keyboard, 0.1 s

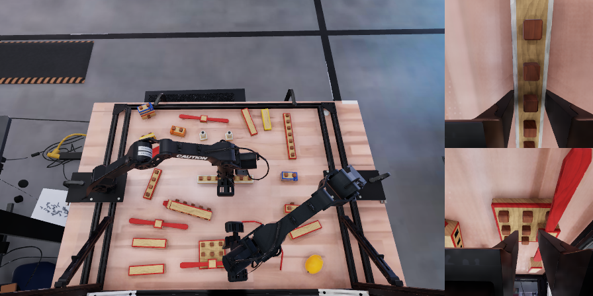R 7 959 53, -49 87 -2, 5 0 -100, 19. L 11 992 326, 1 100 0, -1 0 -100, 31. Camera 1024, 0 91 42, 100 0 0

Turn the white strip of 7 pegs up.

R> x1 L> f2 x31
